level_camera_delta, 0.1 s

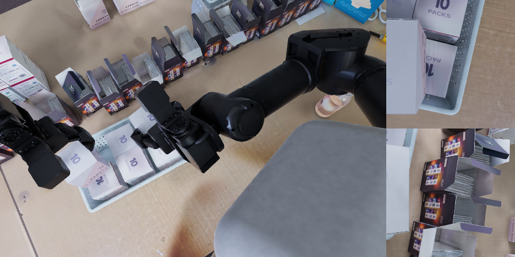R -111 647 230, -45 75 48, 74 2 67, 83. L -291 651 117, 11 98 -14, -75 -1 -66, 83. Camera 882, 0 95 30, 100 0 0

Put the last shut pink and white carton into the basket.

R490502515501510499489 L494502519500510499489
